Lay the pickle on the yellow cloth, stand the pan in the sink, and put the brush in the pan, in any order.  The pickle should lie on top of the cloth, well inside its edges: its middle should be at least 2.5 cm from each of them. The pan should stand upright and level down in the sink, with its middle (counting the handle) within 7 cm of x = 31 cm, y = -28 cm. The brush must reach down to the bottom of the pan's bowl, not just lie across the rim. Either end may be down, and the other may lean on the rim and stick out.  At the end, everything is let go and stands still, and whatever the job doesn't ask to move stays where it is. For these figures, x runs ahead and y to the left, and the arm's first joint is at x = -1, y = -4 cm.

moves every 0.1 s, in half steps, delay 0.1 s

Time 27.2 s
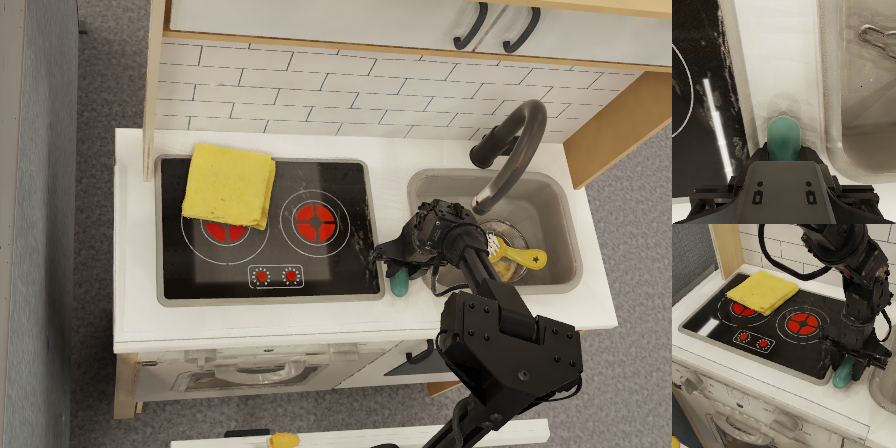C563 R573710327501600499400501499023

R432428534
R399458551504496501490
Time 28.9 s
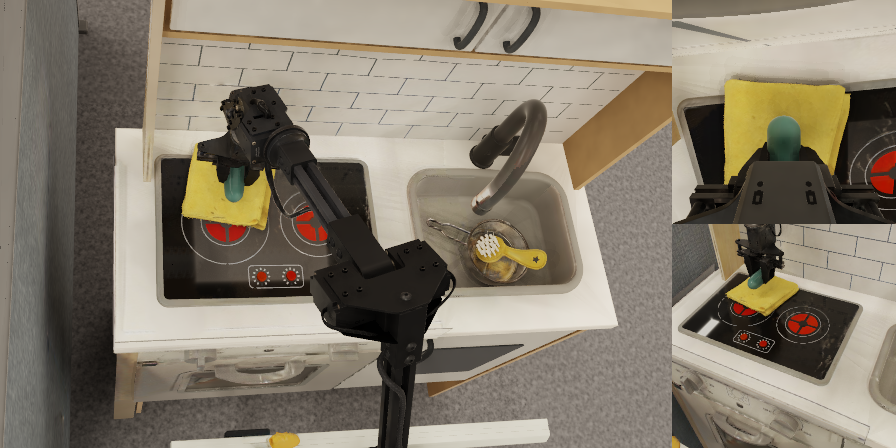C563 R519704351501600501400501498023

R499496502
hold
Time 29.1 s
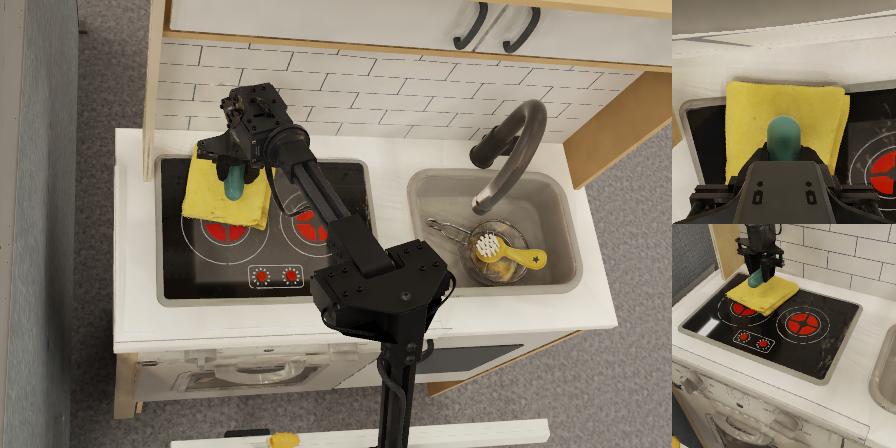C563 R519703351501600501400501498023

hold
hold
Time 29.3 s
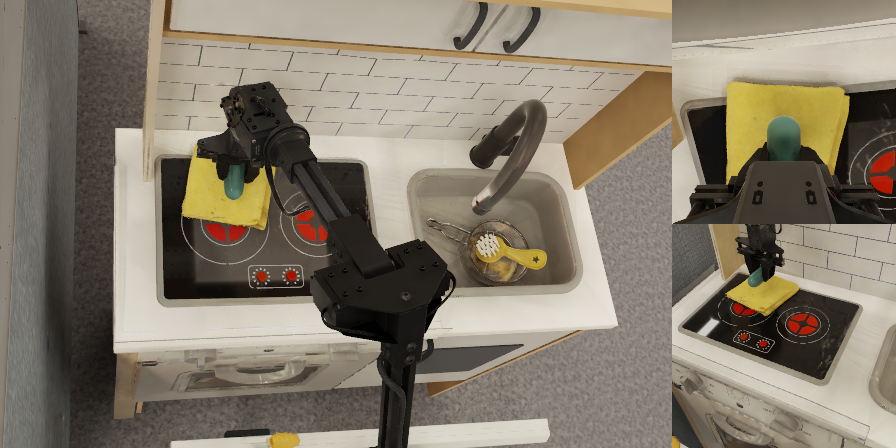C563 R519703351501600501400501498023

hold
R501514498
R499530497
R499532497
R501532498
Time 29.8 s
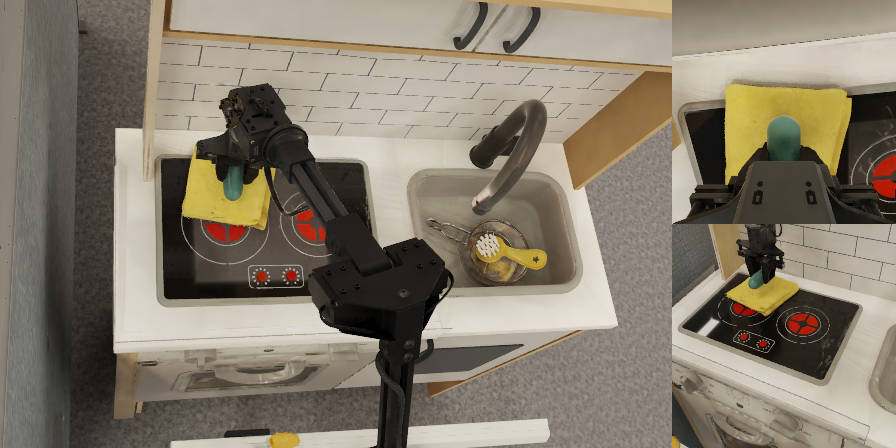C563 R519705351501600501400501498023

R502520497500498500520
R501512496500498500520
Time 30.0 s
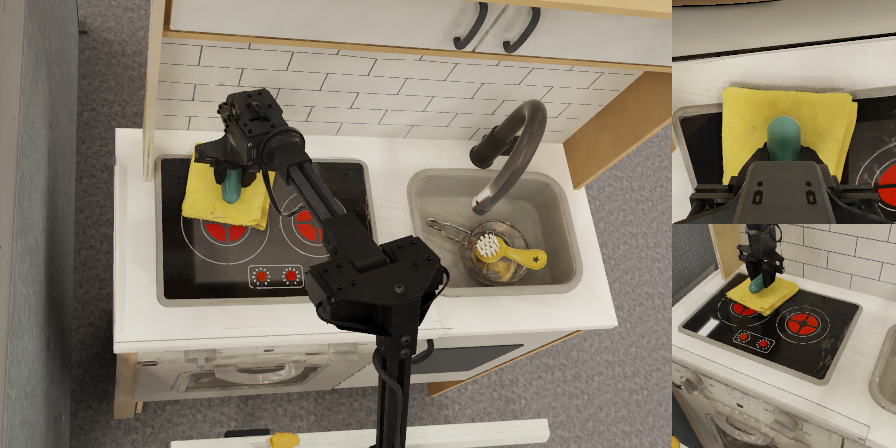C563 R518707351501600501400501498024

R501504498500500500517
hold
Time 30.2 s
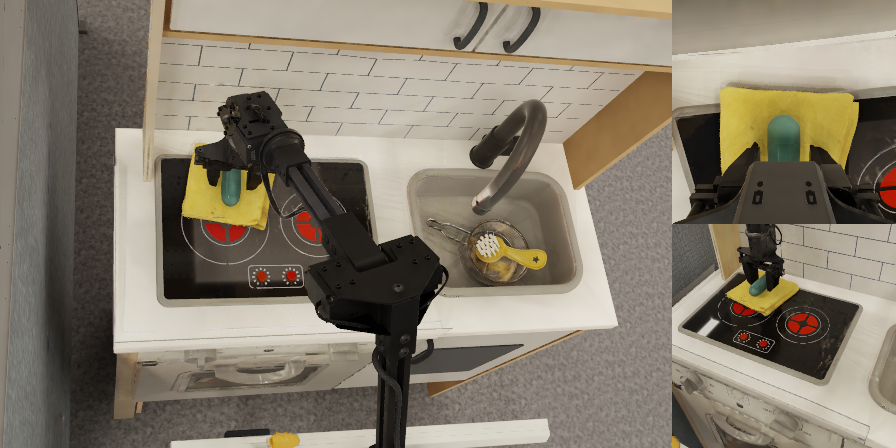C563 R519708351501600501400501498040

hold
R501504498
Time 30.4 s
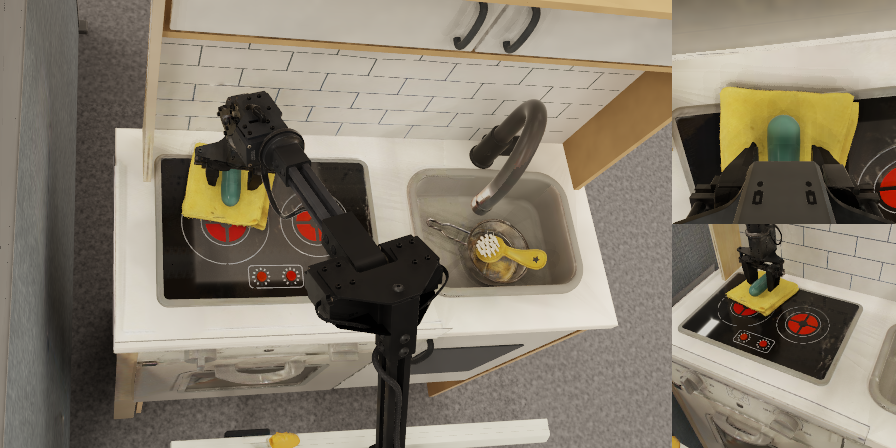C563 R519708351501600501400501498042

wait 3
R499474497
R501446496
R503440473
R503438456
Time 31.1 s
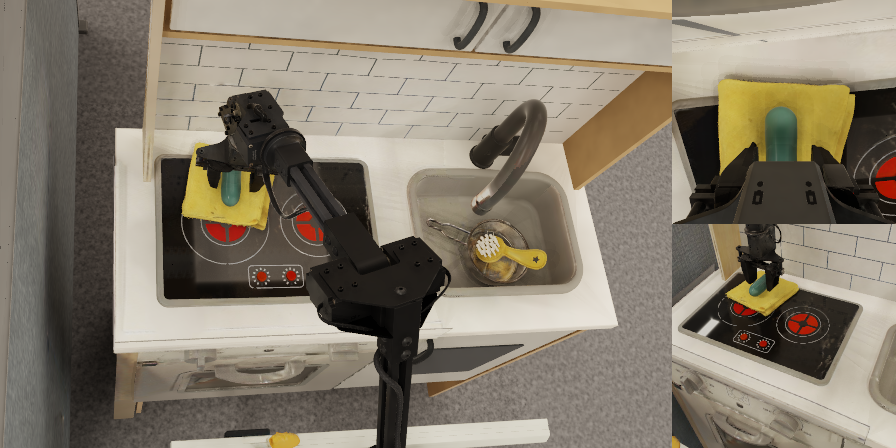C563 R519705350502600499400501498042

R503456452502498501511
R503474459500498500511
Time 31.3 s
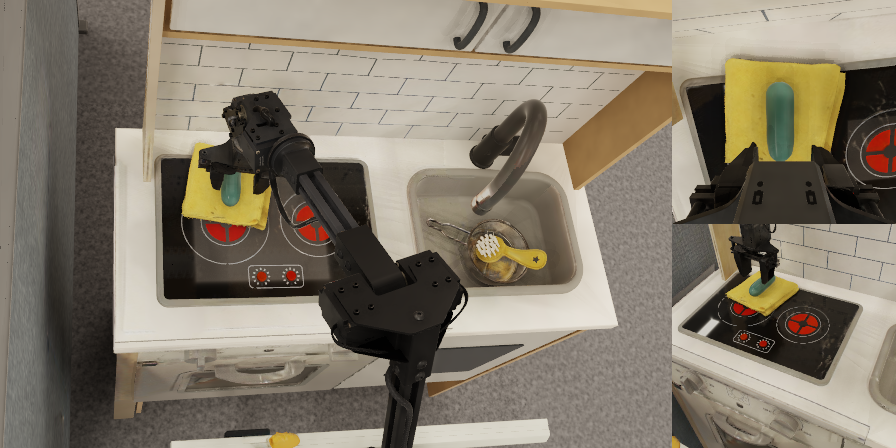C563 R519700345501600500400501498044

R503486478500500500506
R500492493
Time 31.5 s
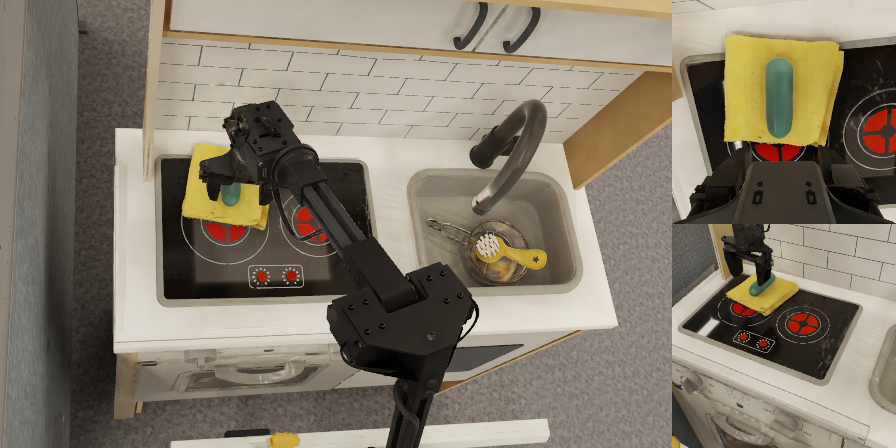C563 R520698342502600499400501497051

R500494500
R500494500
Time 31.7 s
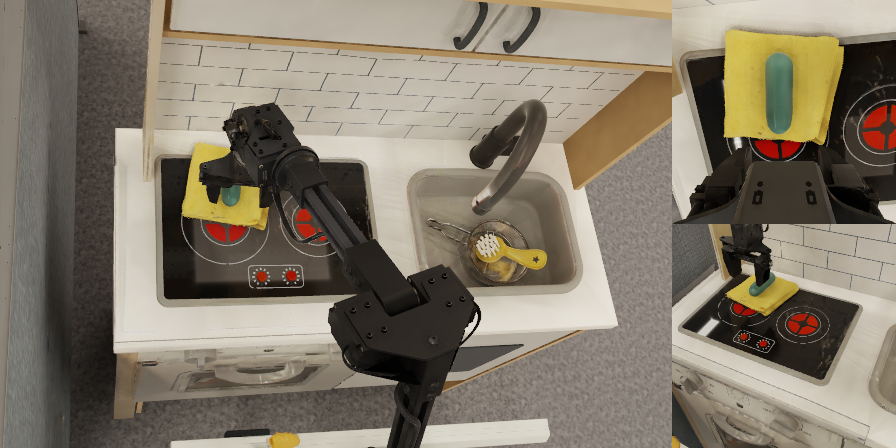C563 R520698341502600499400501497052

R501494498
R500494500
R500496500
hold
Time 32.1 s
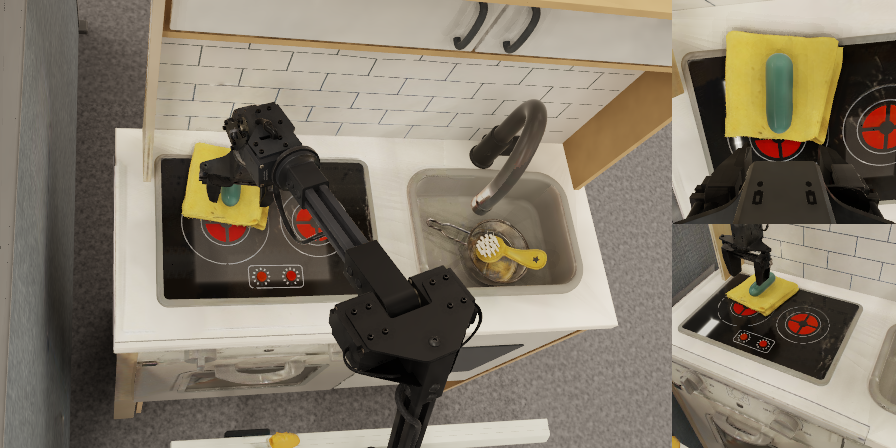C563 R520697341501600500400501497052

hold
hold
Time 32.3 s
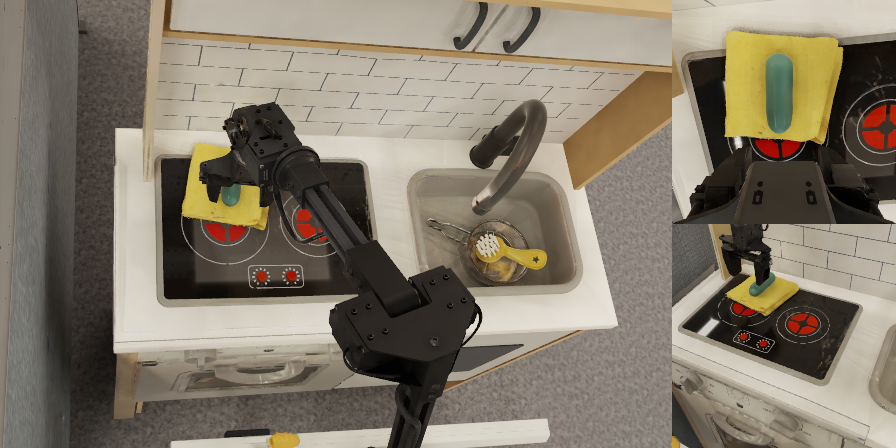C563 R520697341501600500400501497052

hold
hold
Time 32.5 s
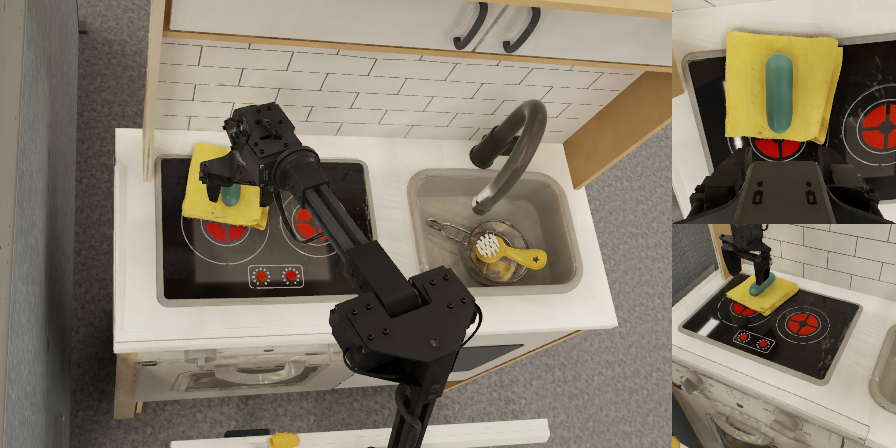C563 R520697341501600500400501498052

hold
hold
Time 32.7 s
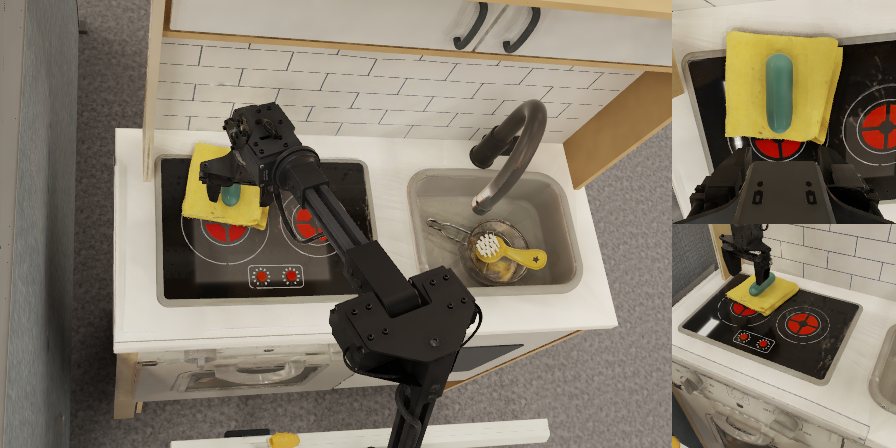C563 R520697341501600500400501498052

hold
hold
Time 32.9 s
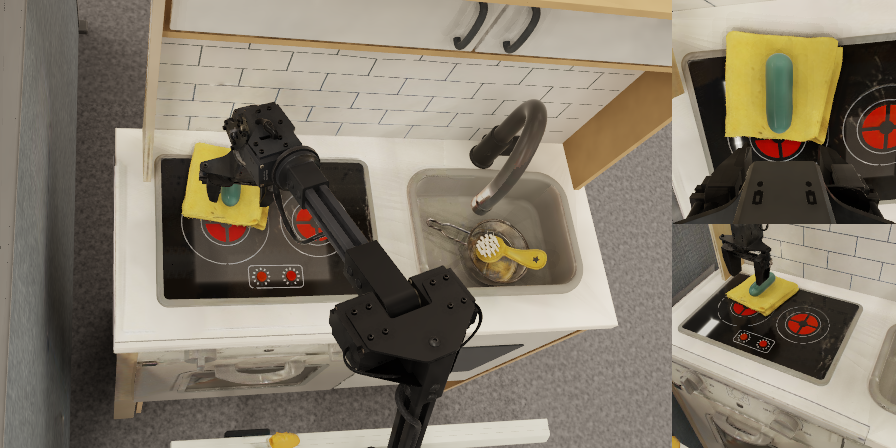C563 R520697341501600500400501498052

hold
hold
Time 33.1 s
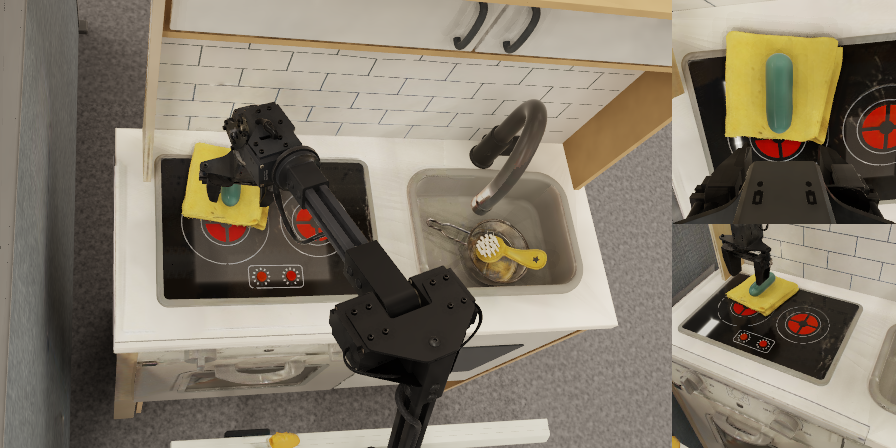C563 R520697341501600500400501498052

hold
hold
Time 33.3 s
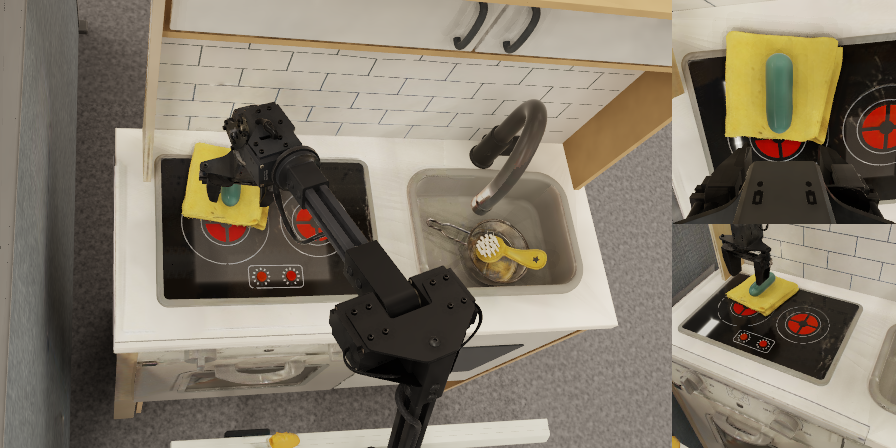C563 R520697341501600500400501498052

done
